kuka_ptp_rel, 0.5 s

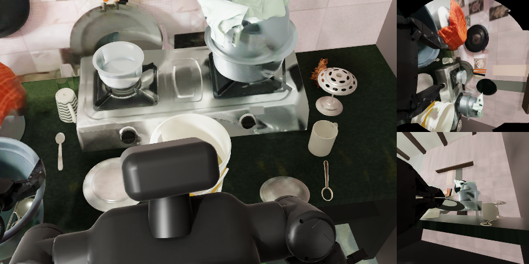R joints 43 -18 -16 -88 -101 23 62, 267 -359 78, 95 20 25, 25 5 -97, 3. L joints 32 17 52 -159 45 54 -24, 373 326 328, 93 -26 -24, -28 -96 -2, 108. Camera -350 14 1227, 63 -10 -77, -16 -99 0

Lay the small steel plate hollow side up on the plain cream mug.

R: PTP_REL {A1 2.29, A2 2.98, A3 -0.74, A4 -15.54, A5 14.04, A6 -18.68, A7 -9.76}
R: GRIP(0.0)
